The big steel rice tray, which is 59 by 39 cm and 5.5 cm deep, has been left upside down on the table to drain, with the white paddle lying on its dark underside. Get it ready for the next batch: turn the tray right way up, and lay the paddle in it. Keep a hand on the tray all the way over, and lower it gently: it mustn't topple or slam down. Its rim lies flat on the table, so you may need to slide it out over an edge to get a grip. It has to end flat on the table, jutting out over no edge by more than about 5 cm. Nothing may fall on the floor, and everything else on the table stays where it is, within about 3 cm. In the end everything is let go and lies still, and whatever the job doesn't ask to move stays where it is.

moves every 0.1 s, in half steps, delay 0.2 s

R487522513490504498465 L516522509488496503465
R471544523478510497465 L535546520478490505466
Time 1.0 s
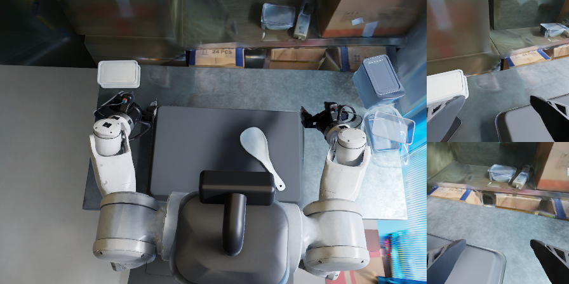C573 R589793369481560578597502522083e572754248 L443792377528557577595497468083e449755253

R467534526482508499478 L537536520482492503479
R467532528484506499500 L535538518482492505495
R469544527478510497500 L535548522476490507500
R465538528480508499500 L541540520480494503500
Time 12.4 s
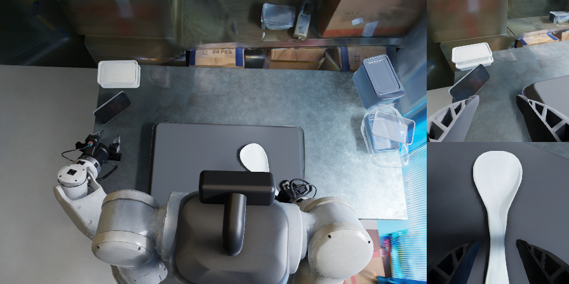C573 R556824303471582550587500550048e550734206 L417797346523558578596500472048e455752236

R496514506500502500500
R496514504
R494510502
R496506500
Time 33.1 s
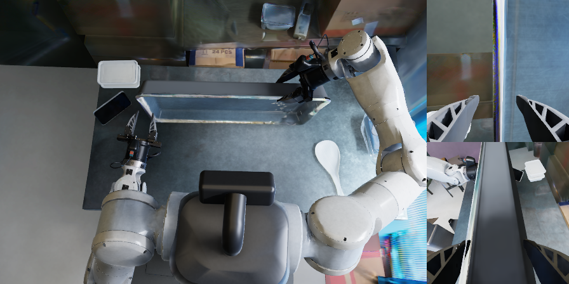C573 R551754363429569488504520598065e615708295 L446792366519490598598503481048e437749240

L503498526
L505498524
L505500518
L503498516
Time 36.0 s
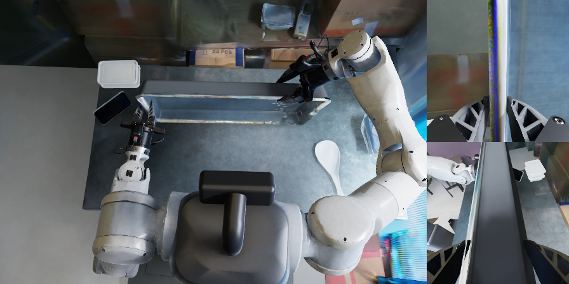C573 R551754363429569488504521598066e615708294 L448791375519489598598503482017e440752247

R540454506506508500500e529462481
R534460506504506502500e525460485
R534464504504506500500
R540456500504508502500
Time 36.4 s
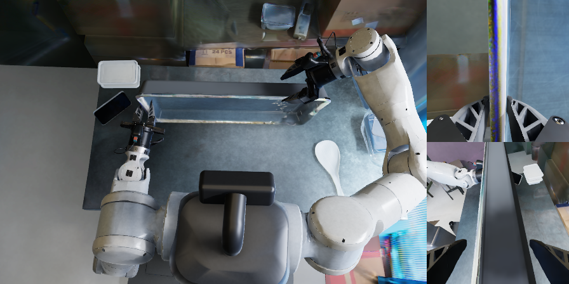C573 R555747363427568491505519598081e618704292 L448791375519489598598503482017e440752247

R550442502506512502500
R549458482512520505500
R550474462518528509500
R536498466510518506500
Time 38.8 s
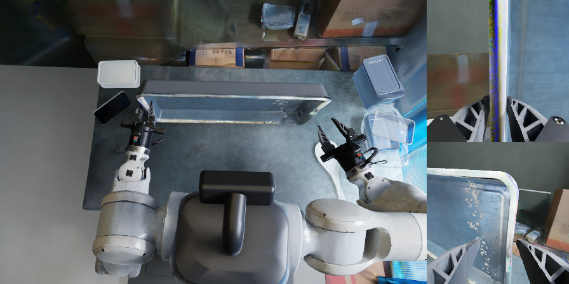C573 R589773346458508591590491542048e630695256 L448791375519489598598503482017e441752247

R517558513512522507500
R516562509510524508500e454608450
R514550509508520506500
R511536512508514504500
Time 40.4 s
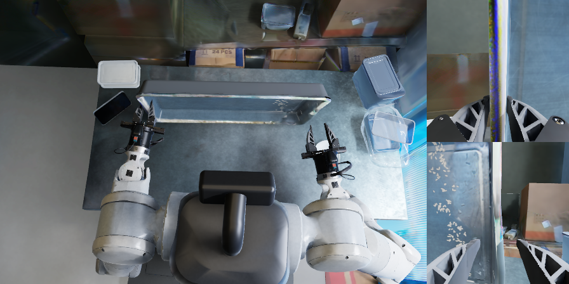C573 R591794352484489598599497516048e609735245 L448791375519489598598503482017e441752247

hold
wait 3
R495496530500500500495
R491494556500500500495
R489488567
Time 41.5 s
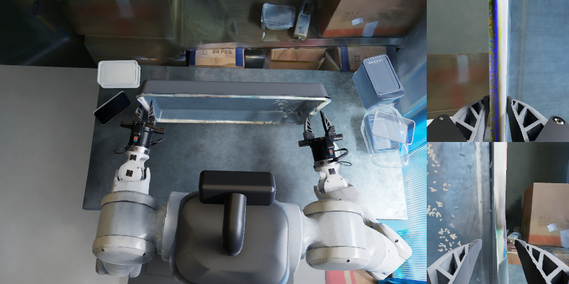C573 R588793364483489598599497516044e605739250 L448791375519489598598503482017e441752247

R495494528
R497498522e482514503
R497500518e480514499
R503498516
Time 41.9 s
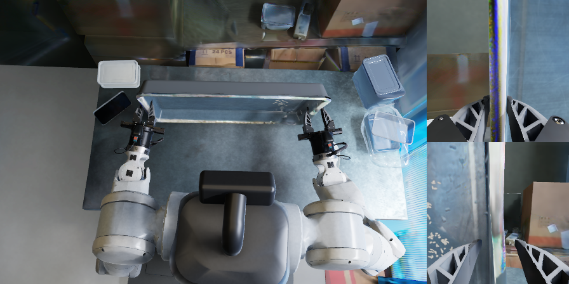C573 R587792369483489598599497517044e603741251 L448791375519489598598503482017e441752247

R501500514
R497498516
R497498514
R498500508498500500460e488508497
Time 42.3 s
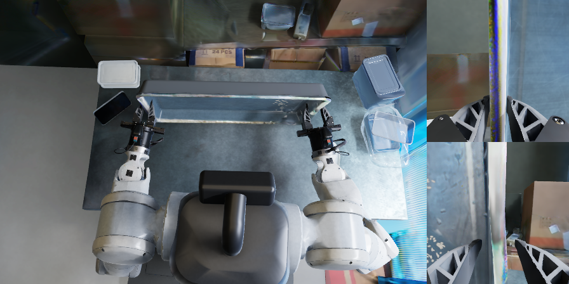C573 R588792372484489598599497516044e600743252 L448791375519489598598503482017e441752247

R498500502498500500460e488508493
R502500498500502500470
R500500498500500500485
R500500500500500500485
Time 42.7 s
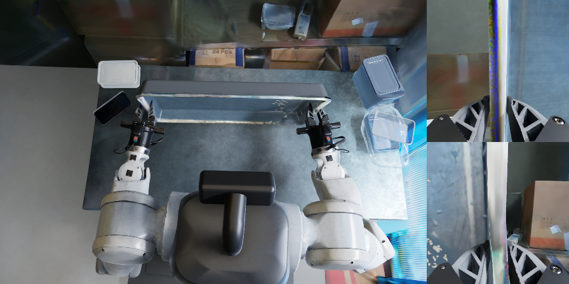C573 R587791373484490598599497516016e599744251 L448791375519489598598503481017e441752247

R500500500500500500485
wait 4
R500492498494500500490 L498492500494500500490
R500484496488500501490 L500484498488500501490
R498482490480500501490 L500480490478500501490
R495480486474500501490 L499478488472500501490
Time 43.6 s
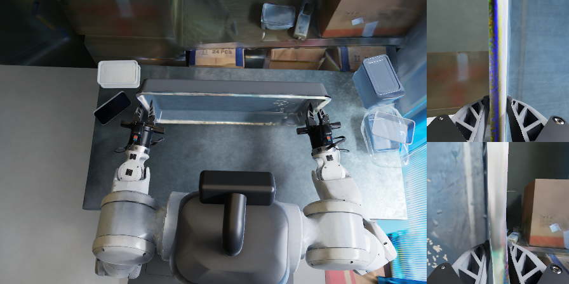C573 R588791372484496599599498516016e602741249 L448792375519495598598502481017e440751244

R495482484470500503490 L499480484470502501490
R497484484468500503490 L499482484468502499490
R497492482466500502490 L499490484468500501490
R497498482466500502490e527466485 L501496482468500501490
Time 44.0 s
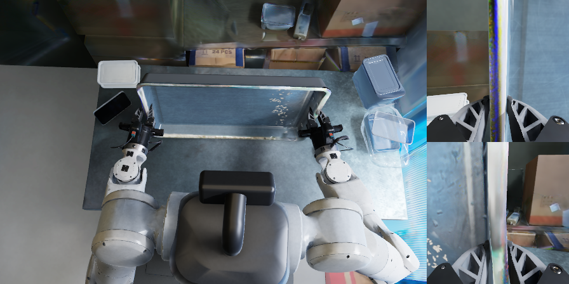C573 R587794367484521596599503515016e610733243 L447793370519522596598497481017e436748236

R497506480466500502490e520474489 L499504480468502501490
R497510478468500501490 L499504482468502501490
R499508478468500501490 L501504480466500502490
R499504478466500502490 L499502478466500502490
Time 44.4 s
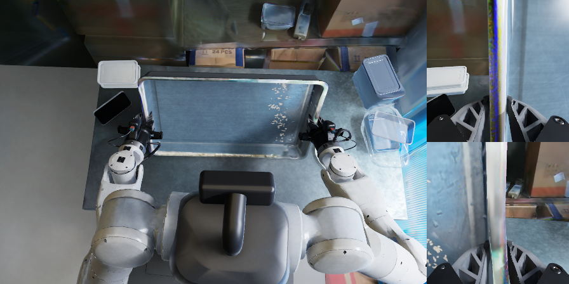C573 R587799361484548586599508513016e615726241 L447798364519548586598493482017e432745233

R497502478466500500490 L499502480468502501490
R497504480468500499490 L499504482468502501490
R499510482468500501490 L499510484468502501490
R499514482468500501490 L501514484468500499490
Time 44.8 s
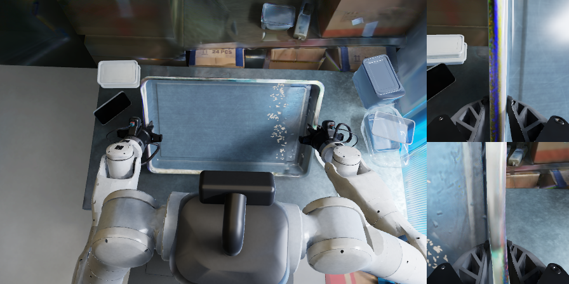C573 R587804353484571569599512510016e618723243 L447803357519571568598489485017e430745236

R499520482466500500490 L501520484466500500490
R499528480464500500490 L499528482464502502490e454492554
R499532484466500502490 L499532484466502502490e405460572
R499536482466500502490 L499534484466502502490
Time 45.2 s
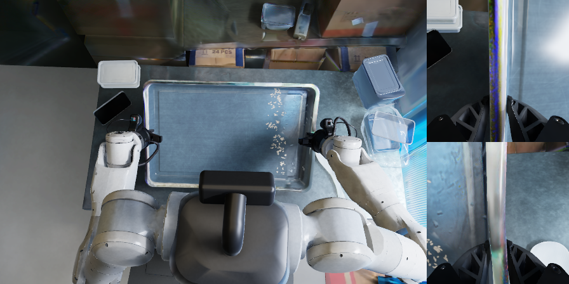C573 R587810346484587547599515506016e618724248 L447810350518587546598485489017e426745245

R499542482464500502490 L497542482464502502490
R497544484464500502490 L497546486464502502490e448458596
R495548488464500502490 L495550488464500502490
R496550490464502502490e498492588 L494550490464500504490
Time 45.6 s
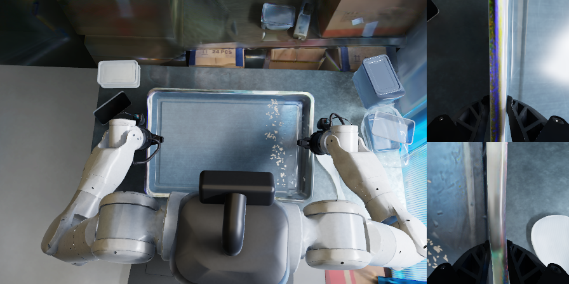C573 R587820340483596521599517501016e615729257 L447820345518596520598483492016e412737261

R498528500480500501490 L494528500480500503490e489472571
R500522506488498499490 L496524504486500501490
R498526502486500501490 L500530502486500499490
R500524500488500501490 L498526500488500501490
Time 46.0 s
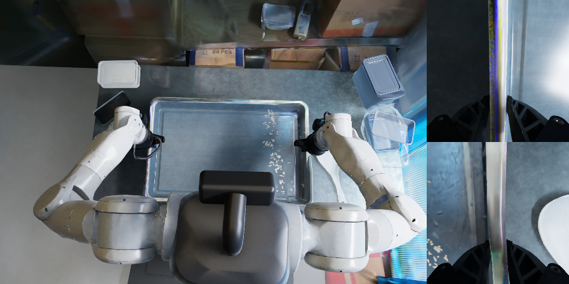C573 R586828337482598503598518498016e613730269 L447828343517599502598483495017e410733275

R502518506494500498490 L500518504494500500490
R500516508496500498490 L500516506496500500490e501488530
R500516506e499488530 L500516504e499486530
R500508508e505482526 L498508508
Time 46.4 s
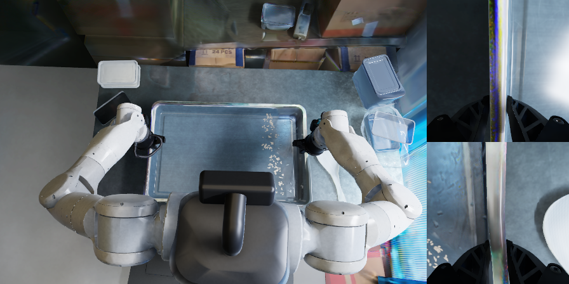C573 R586834336483598495598517496016e612729275 L446834341517598495599483497017e411733281

R500506508 L500506508
R502508508 L502508506
R502508508 L502508506e497484524
R500508508e501488522 L500508508e495480528
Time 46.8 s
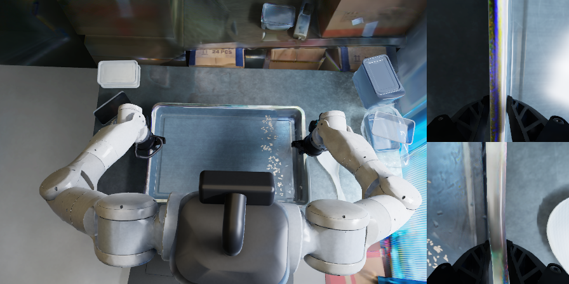C573 R586837336483598495598517496016e612728278 L446836341517598494599483497017e411731285

R498508508e501486524 L498506510
R502502506 L500504504
R502500504
hold
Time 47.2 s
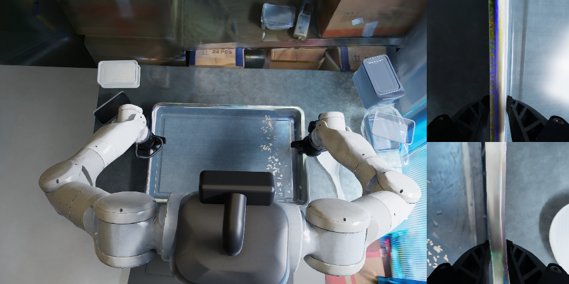C573 R586838337483598496598517496016e611727281 L446838342517598495598483497017e411729287

hold
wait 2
R500500502 L500504500
R500502502 L500506500
R500502500500500500533 L500504500498500500531
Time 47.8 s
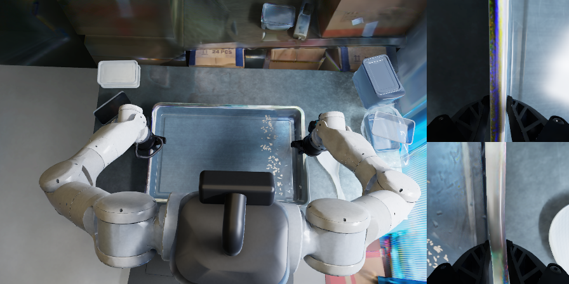C573 R586838337483598496598517496016e611727281 L446838342517598495598483496017e411729288

R500502500500500500533e500494508 L500504500498500500531e500494510
R498500500500500502525e500494508 L498502498500500500524e498492508
R502500500500500500506 L496498504502500500506
R504502500
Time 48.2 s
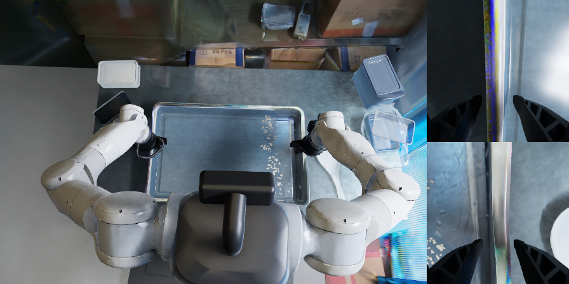C573 R585839337482598496598518497047e611726282 L447839342517598494598483496045e412729288

R502502496
hold
R504470500 L494472500
R508440504504498500500 L490444502
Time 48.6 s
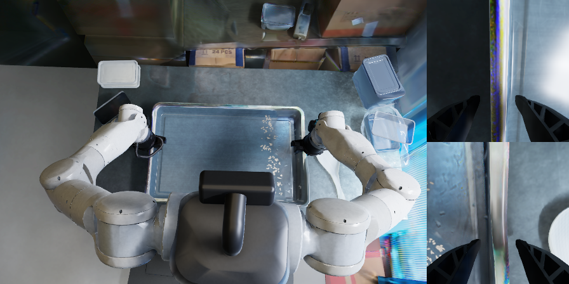C573 R586839337483598496599517496047e613725281 L447839342517598494598483496045e410728288

R520416505510496500500 L484422509502500502500
R522406499514496499500 L486412509504500502500
R535438476520494497500 L478422507514500505500e453438484
R542472458524492497500e545430444 L474436503520500507500e453434478
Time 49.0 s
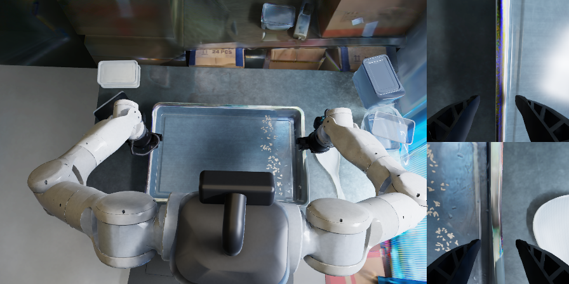C573 R590824337484599501599516498047e619717275 L443825342516599494599484497045e404721285

R540494448518494497500e534440454 L478454495516500507500
R540500448518494497500 L480458497516500507500
R542502448522492497500 L476458495520500509500
R543506444518494495500 L476464493518500509500
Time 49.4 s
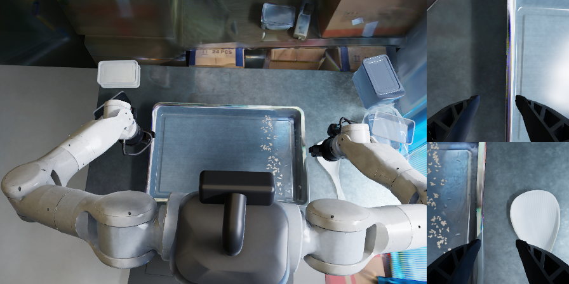C573 R599820331485597518599514505047e627704266 L438814343511599508599490496045e397711280

R539510444518494495500 L480464493518500509500
R539512442520492497500 L476462495520498509500
R539514440516494497500 L476464493518498509500
R537518440518496495500 L490482494508500504500
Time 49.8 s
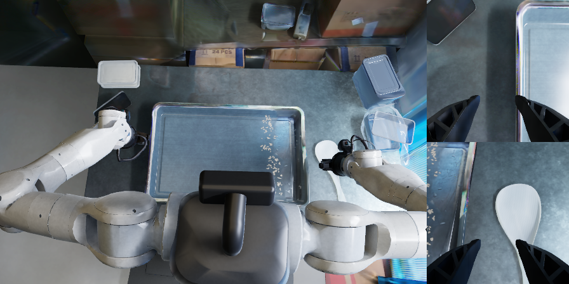C573 R608821321487594533599510512047e630696259 L431806342503597522600498496045e392703275

R537520440520494495500 L500496496
R539522436516494495500
R526514459508498498500
R518514467506498498500
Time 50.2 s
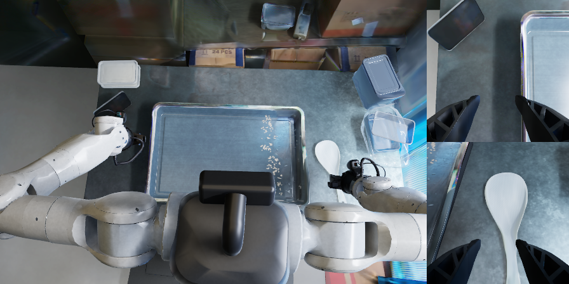C573 R615824311488588546598505517047e631693256 L430803342501597526600500496045e391700272

R517510475510498498500
R518514467508498498500
R515512473508498500500
R511510479506498500500
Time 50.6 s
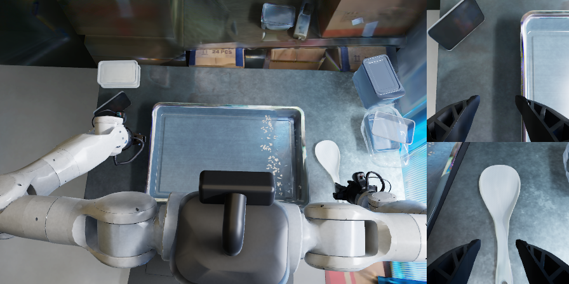C573 R619826306488585551598502519047e630694255 L430803342501597526600499496045e391699272

R509508482
R507506486504498498500
R507506486
R507508484504498500500
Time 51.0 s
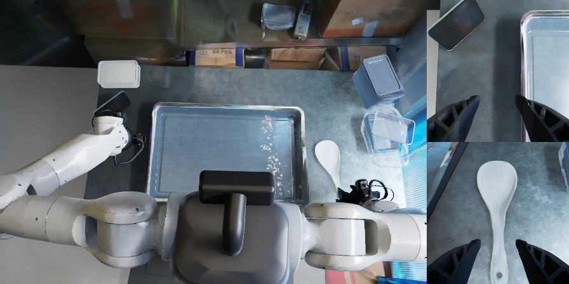C573 R621827303488583554598501520047e630695255 L430803342501597526600500496045e391699272

R507506488
R504506490
hold
hold
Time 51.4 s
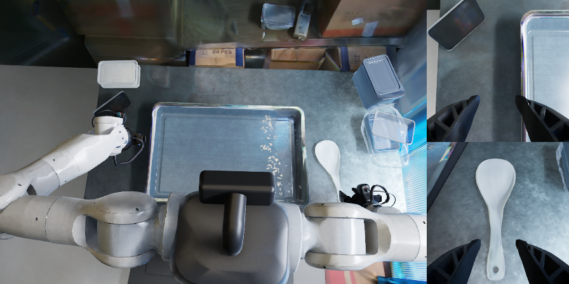C573 R622828301488582556598500521047e630697255 L430803342501597526600500496045e391699272

hold
R495520512
R493536522
R491538528
R499520518
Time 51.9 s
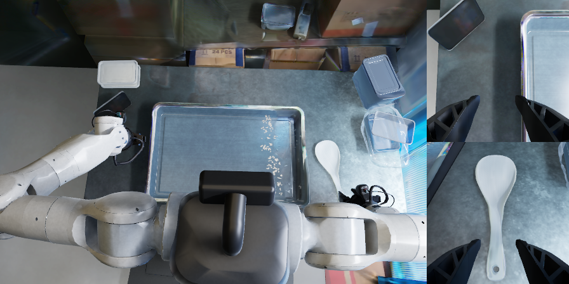C573 R621832302487582555598501521047e629699255 L430803342501597526600500496045e391699272

R499516514
R499518516
R497518518
R499514514
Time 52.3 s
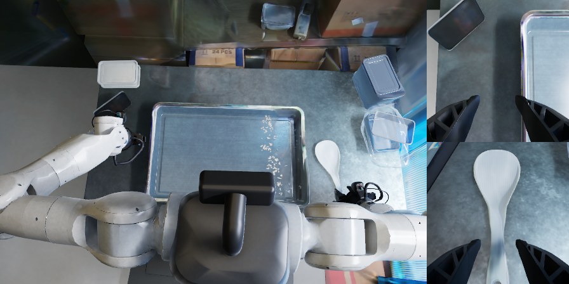C573 R620837305488582555598501521047e628705256 L430803342501597526600500496045e391699272

R501512512
R499510512
R499510512
R499512512
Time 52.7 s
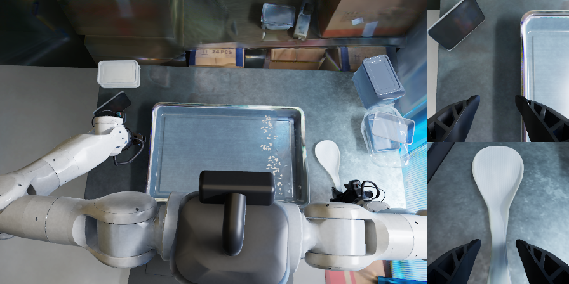C573 R620839307488582555598501521047e627708257 L430803342501597526600500496045e391699272

R498508508
R500502506
R502498504
R500498504
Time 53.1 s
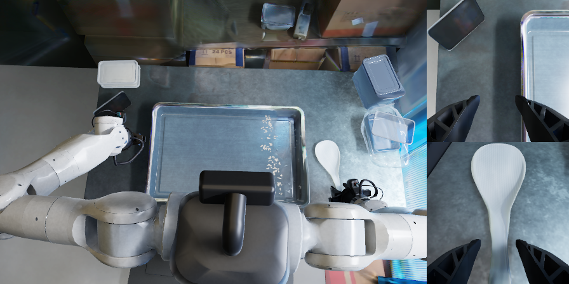C573 R619841308488582555598501521047e626710257 L430803342501597526600500496045e391699272

R500498504
hold
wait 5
R500500500502498500460
R500500500502498500460
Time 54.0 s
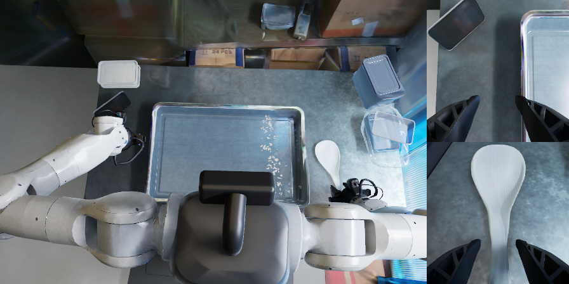C573 R619841308488582556598501521047e626710257 L430803342501597526600500496045e391699272

R502502498500500500467
R500502500500500500477
R498502500500500500478
R498502498500500500478
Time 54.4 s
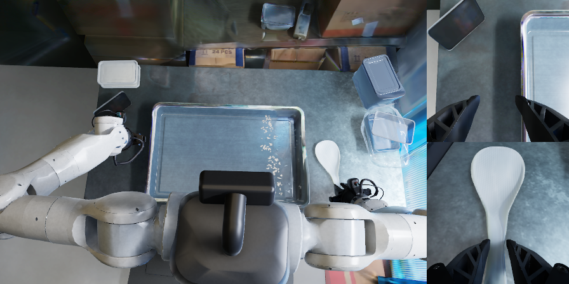C573 R620841309487582556598500522023e627709257 L430803342501597526600500496045e391699272

R498472500
R496442504
R498412508
R491398514
R461404520502496500490
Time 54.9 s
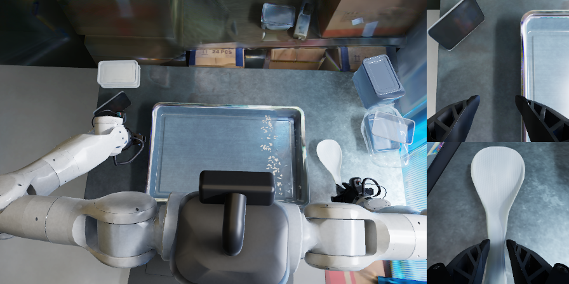C573 R619831308488582555598500521023e629701256 L430803342501597526600500496045e391699272

R433418523502494502490
R415452524502494504490
R423480522500494502490
R421494520500494502490
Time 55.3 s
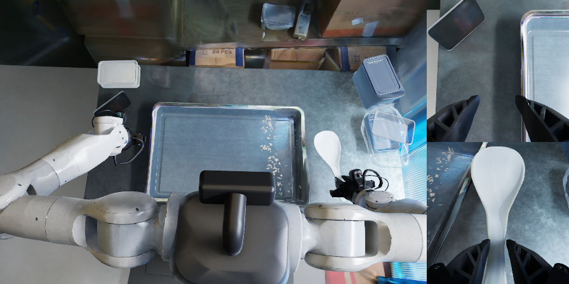C573 R610816312487582555597499524023e631689255 L430803342501597526600500496045e391699272

R451494516
R451496514502496502490
R443498515502494500490
R421496520502492502490
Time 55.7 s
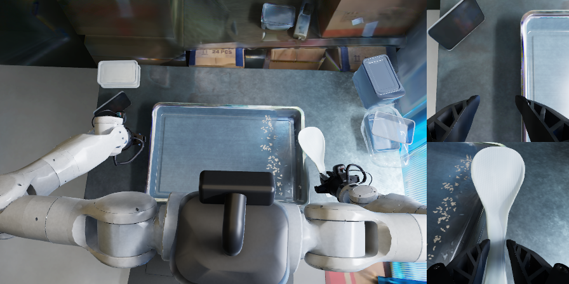C573 R599816314485583554596500527023e631691256 L430803342501597526600500496045e391699272

R451496514
R451496514502496502490
R441498517502496500490
R419496520502494502490
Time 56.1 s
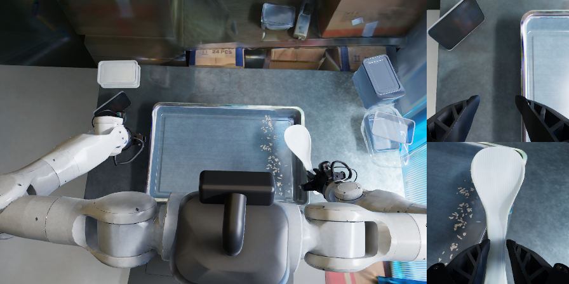C573 R588816317483582554595499530023e630696257 L430803342501597526600500496045e391699272

R451496514
R453496514500496502490
R443500517500494500490
R421498522502494502490e484550501
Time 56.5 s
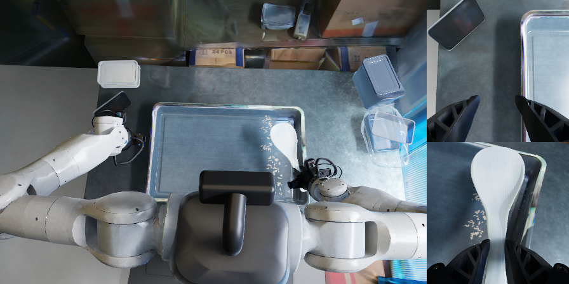C573 R576816319482583553594500533023e629702258 L430803342501597526600500496046e391699272

R453496514e490534496
R456508508502498502490
R448524510500496500490
R433528513
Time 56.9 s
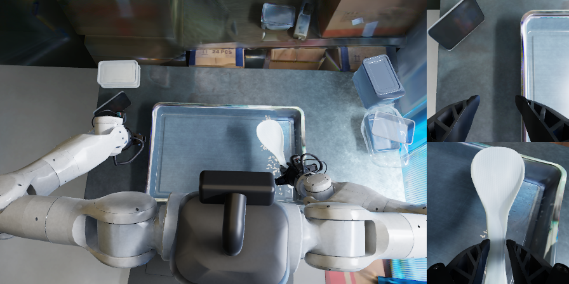C573 R564816322480582554593500536023e626711259 L430804342501597526600500496046e391699272

R447538514502496500490
R453548512
R468544507
R474544507
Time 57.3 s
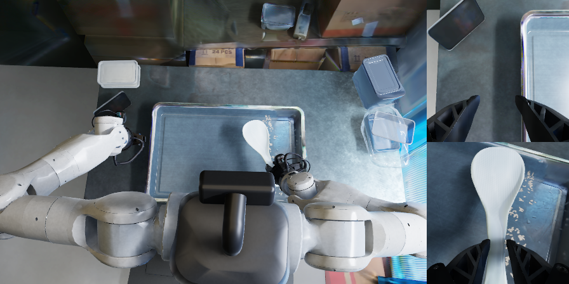C573 R552824324477582553592501539023e620721261 L430804342501597526600500496046e391699272

R478554507
R478554505
R484546505
R494528504e482522493
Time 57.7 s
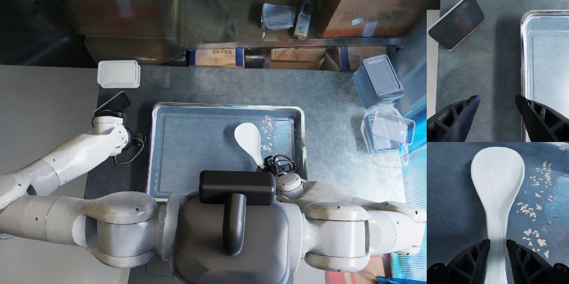C573 R546834325477582553592501539023e614730263 L430804342501597526600500496046e391699272

R500514502e490512490
R504506500500500500526
R502502500500500500526
R500500502500500500520
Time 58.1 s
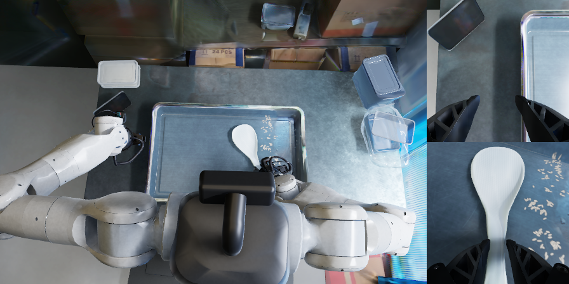C573 R546838325477582553592500539027e611733263 L430804342501597526600500496046e391699272

hold
hold
hold
hold
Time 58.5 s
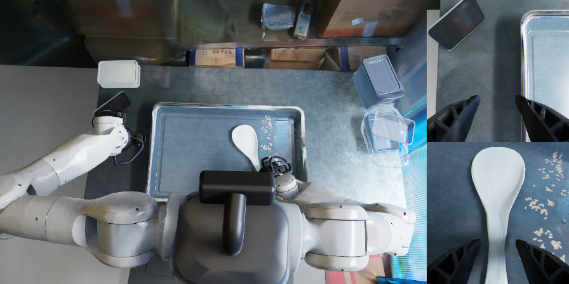C573 R546838326477582553592500539047e612732262 L430804342501597526600500496046e391699272

R506470492
R509442484
R515424477
R517418475
R527418475
R533420474
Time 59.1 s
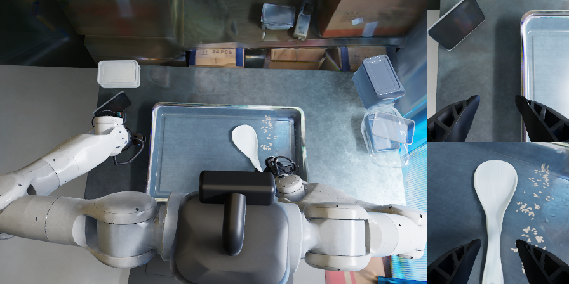C573 R549825322478582553592500539047e619723260 L430804342501597526600500496046e391699272

R539422474
R539422476
R521452485
R504484494
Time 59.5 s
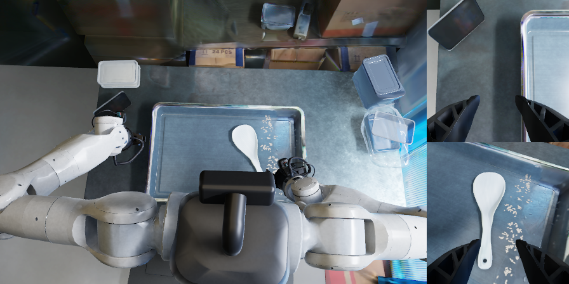C573 R557809317478582553592500539047e626710257 L430804342501597526600500496046e391699272

R496498498
R498500498
hold
hold
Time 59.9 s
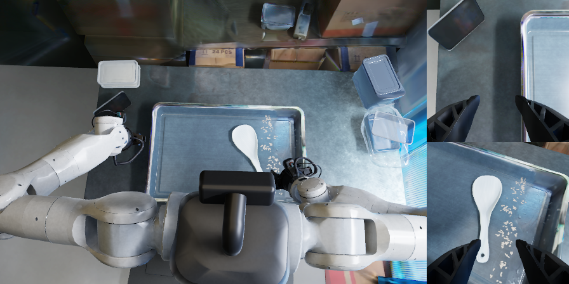C573 R558807317478582553592500539047e628705257 L430804342501597526600500496046e391699272

hold
hold
hold
hold
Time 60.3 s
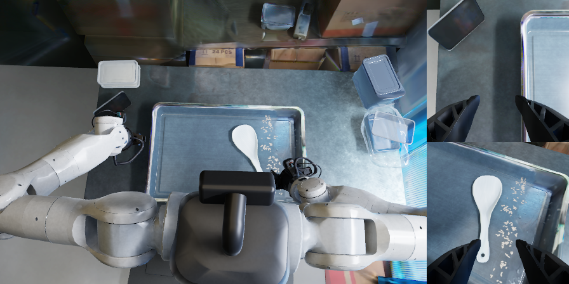C573 R558807317477582553592500539047e628705257 L430804342501597526600500496046e391699272

hold
hold
hold
hold
